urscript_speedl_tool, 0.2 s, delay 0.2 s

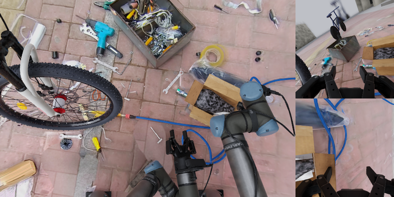R 518 1007 45, 48 84 -25, 75 -54 -39, 87. L 135 930 -30, -9 30 95, 88 47 -7, 65. Camera 1199, 0 99 13, 100 0 0

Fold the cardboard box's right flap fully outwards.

speedl(in_tool([-0.001, 0.007, 0.035, 0.00, 0.00, 0.00]), a=5) # right
rq_move(0) # right
speedl(in_tool([0.000, 0.000, 0.000, 0.00, 0.00, 0.00]), a=5) # left
rq_move(66) # left
